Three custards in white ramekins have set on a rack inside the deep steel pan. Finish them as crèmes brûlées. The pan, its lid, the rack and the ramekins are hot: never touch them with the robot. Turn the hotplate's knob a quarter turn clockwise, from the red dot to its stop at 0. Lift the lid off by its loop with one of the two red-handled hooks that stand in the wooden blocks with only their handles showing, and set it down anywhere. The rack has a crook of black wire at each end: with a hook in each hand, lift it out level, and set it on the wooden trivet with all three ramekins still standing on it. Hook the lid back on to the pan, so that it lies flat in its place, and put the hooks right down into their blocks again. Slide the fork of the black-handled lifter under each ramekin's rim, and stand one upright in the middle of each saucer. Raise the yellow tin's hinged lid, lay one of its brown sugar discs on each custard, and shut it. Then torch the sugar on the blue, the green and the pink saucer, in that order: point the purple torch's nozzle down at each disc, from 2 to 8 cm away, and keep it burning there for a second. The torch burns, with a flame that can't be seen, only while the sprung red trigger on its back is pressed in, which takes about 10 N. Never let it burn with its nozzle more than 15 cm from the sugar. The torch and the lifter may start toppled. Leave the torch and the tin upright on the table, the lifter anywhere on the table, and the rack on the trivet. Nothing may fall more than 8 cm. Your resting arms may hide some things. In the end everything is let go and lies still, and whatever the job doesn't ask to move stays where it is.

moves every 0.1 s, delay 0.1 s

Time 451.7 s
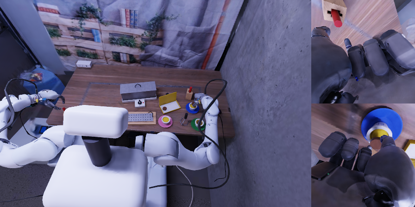C554 R580761446495600502462500408032e565703322 L332737423492600505517497598039e332678317

R499504497500500500514
R499503498
R500502499
hold
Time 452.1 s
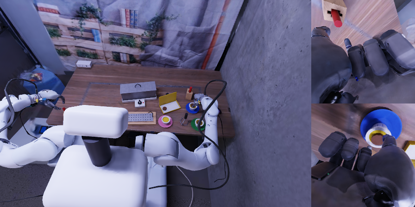C554 R580762446495600503462501407040e565704321 L332737423492600505517497598039e332678317

hold
R500502499
R500502499
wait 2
R499496499
R499491499
R487487499500498501500
R476486498500497501500
R458495496501494502500
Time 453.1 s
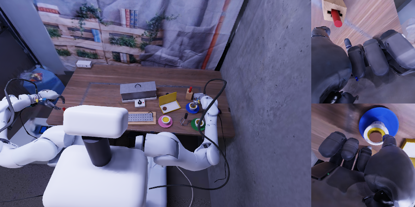C554 R577759445494600502463500407040e565704320 L332737423492600505517497598039e332678317

R444504495501493503500
R437511493500492504500
R434512493500491504500
R435512494500491504500
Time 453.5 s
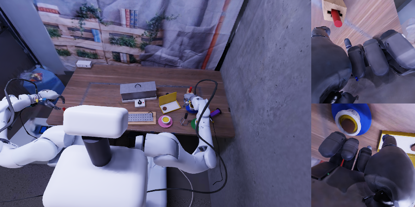C554 R556760444490599503472500404040e562708318 L332737423492600505517497598039e332678317

R434512494501491504500
R437511494501492504500e492508498
R439511493500492504500e492507500
R454508494500494502500
